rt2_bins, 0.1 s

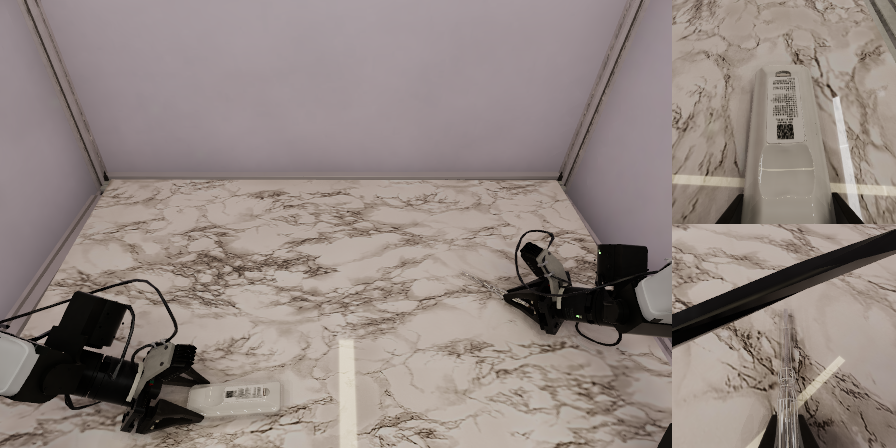R 357 -324 13, 58 64 -50, 74 -67 -1, 12. L 160 204 14, 4 -84 -54, -100 -6 1, 51. Camera -167 13 628, 76 -2 -64, -1 -100 1

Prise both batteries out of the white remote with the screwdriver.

0 127 129 136 128 129 129 255 128 127 131 128 128 128 227
